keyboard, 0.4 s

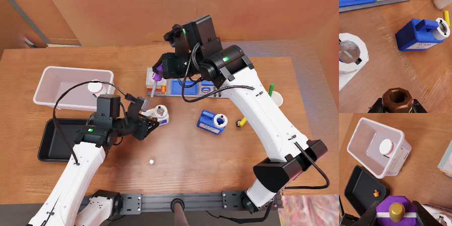R -38 488 329, -72 62 30, 69 60 41, 26. L -63 626 199, 71 63 31, 68 -51 -53, 21. Camera 801, -1 94 35, 100 1 0

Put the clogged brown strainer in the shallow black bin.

R> f1 x26 L> x21
